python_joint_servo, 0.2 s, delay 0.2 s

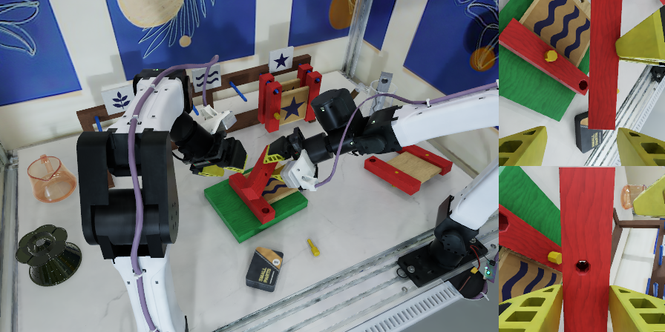R joints 38 80 44 2 -19 -93, 284 -15 144, 41 73 -54, 41 38 83, 33. L joints -22 101 90 -73 36 19, 282 81 173, -16 -57 -81, -62 -58 53, 51. Camera -200 257 693, 65 -29 -70, -41 -91 0
right.servo_j([0.670, 1.403, 0.766, 0.030, -0.325, -1.622])
right.gripper.move(0.033)
left.servo_j([-0.384, 1.769, 1.575, -1.280, 0.635, 0.327])
left.gripper.move(0.051)

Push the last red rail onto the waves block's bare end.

right.servo_j([0.530, 1.290, 0.711, -0.103, -0.373, -1.613])
right.gripper.move(0.000)
left.servo_j([-0.273, 1.745, 1.475, -1.162, 0.616, 0.633])
left.gripper.move(0.055)
